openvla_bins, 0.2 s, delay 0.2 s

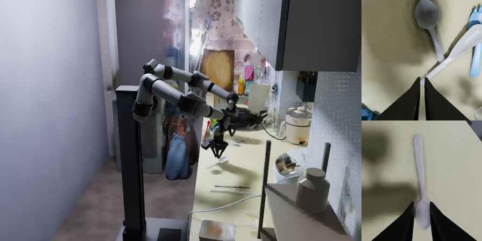R 209 202 1866, 0 94 35, -57 -29 77, 20. L 342 94 2196, 0 94 34, -47 30 -83, 6. Base. Camera 882, 0 -94 -34

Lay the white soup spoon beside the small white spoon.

128 128 128 128 128 128 61 127 128 128 128 156 138 44 128 128 128
